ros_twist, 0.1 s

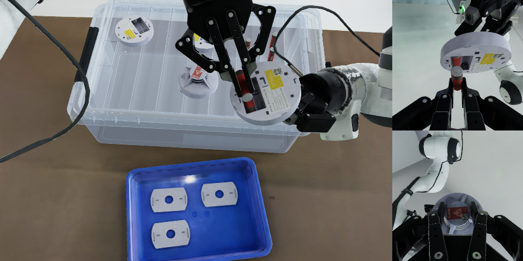R 311 -63 454, -52 73 45, -78 -62 11, 45. L 297 -25 518, -64 -38 -67, 23 -92 31, 13. Camera 1 13 910, 50 4 -87, 7 -100 -1

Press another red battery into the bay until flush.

right_twist: {linear: {x: 0.000, y: 0.000, z: 0.000}, angular: {x: 0.00, y: 0.00, z: 0.00}}
right_gripper: {position: 0.006}
left_twist: {linear: {x: 0.002, y: -0.010, z: -0.002}, angular: {x: 0.03, y: 0.02, z: 0.02}}
left_gripper: {position: 0.000}
